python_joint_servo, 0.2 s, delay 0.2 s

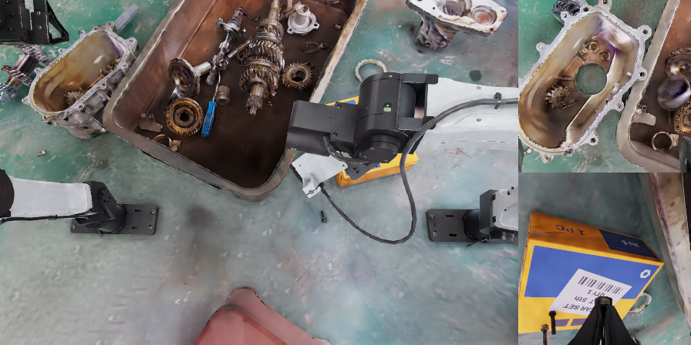R joints 80 97 88 -77 22 -48, 119 -97 167, 38 -1 -93, 73 61 29, 5. L joints 12 77 97 -85 5 11, 270 441 295, 43 -1 -90, -1 -100 0, 98. Camera -114 6 705, 31 8 -95, 3 -100 -8
right.servo_j([1.397, 1.697, 1.536, -1.346, 0.386, -0.845])
right.gripper.move(0.005)
left.servo_j([0.209, 1.343, 1.693, -1.483, 0.095, 0.200])
left.gripper.move(0.098)

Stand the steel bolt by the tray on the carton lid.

right.servo_j([1.397, 1.763, 1.446, -1.312, 0.563, -1.110])
right.gripper.move(0.000)
